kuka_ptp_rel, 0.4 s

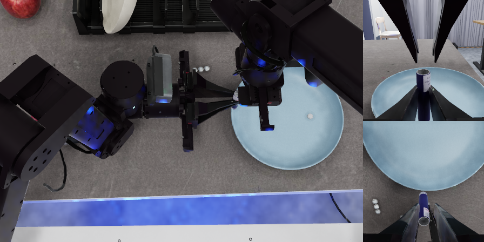R joints 36 104 89 -75 1 125, 275 -103 127, -2 0 -100, -100 -2 2, 17. L joints -37 128 46 81 50 2, 277 -79 89, 3 -100 0, -100 -3 0, 12. Camera 2 23 845, 30 -2 -95, -1 -100 2

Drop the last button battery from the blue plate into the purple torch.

R: PTP_REL {A1 -12.51, A2 -6.66, A3 -19.79, A4 13.31, A5 -0.20, A6 -12.51}
R: GRIP(17.8)
L: GRIP(0.0)
